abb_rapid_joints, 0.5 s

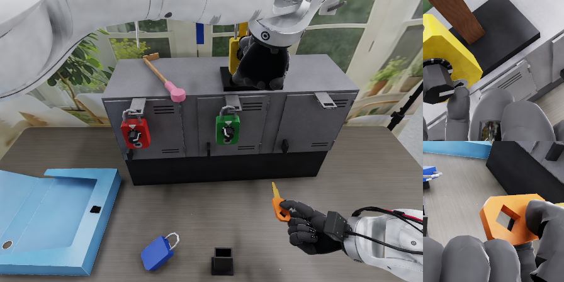R joints -107 -25 78 -118 116 29 -21, 390 -171 196, 69 70 20, 7 -33 94, 5, tips -24 -146 194, -15 -148 187, -16 -120 109, -5 -119 103, 9 -115 89. L joints -32 -101 24 -54 152 -27 83, 566 -81 474, 99 8 -11, -10 -8 -99, 31, tips -35 153 178, -21 182 176, -9 140 101, 4 137 77, 16 137 66. Camera 78 -9 697, 73 0 -69, 0 -100 0
T_ROB_R: MoveAbsJ [-107.2,-24.7,77.7,-117.8,115.9,28.7,-20.8], vmax, fine, tool0;
T_ROB_R: g_MoveTo 4.7;
T_ROB_R: Set_thumb [-24.3,-146.1,193.6];
T_ROB_R: Set_index [-14.9,-148.1,186.5];
T_ROB_R: Set_middle [-15.9,-119.8,109.1];
T_ROB_R: Set_ring [-4.9,-118.9,102.9];
T_ROB_R: Set_little [9.0,-115.0,89.3];
T_ROB_L: MoveAbsJ [-32.3,-101.1,23.8,-53.5,152.0,-27.4,83.1], vmax, fine, tool0;
T_ROB_L: g_MoveTo 31.4;
T_ROB_L: Set_thumb [-35.3,153.4,177.9];
T_ROB_L: Set_index [-20.7,182.3,176.3];
T_ROB_L: Set_middle [-8.7,139.7,101.5];
T_ROB_L: Set_ring [4.4,136.9,76.9];
T_ROB_L: Set_little [15.7,136.9,65.6];

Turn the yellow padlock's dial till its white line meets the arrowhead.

T_ROB_R: g_MoveTo 0.0;
T_ROB_R: Set_thumb [-24.4,-146.1,193.6];
T_ROB_R: Set_index [-15.0,-148.5,186.8];
T_ROB_R: Set_little [9.0,-115.0,89.4];
T_ROB_L: MoveAbsJ [-32.8,-102.8,26.3,-51.7,149.6,-29.0,81.4], vmax, fine, tool0;
T_ROB_L: g_MoveTo 0.0;
T_ROB_L: Set_thumb [-27.7,158.1,176.8];
T_ROB_L: Set_index [-15.8,172.8,172.2];
T_ROB_L: Set_little [15.7,137.0,65.5];
